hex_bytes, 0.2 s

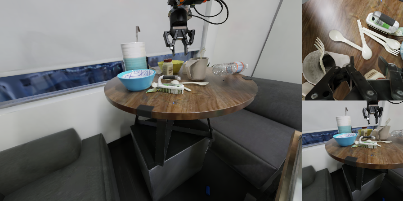R 129 34 505, 1 92 -39, -100 -2 -7, 52. Camera 168, -3 47 88, 100 7 0

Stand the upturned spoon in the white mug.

7E08E48BF88A669748688
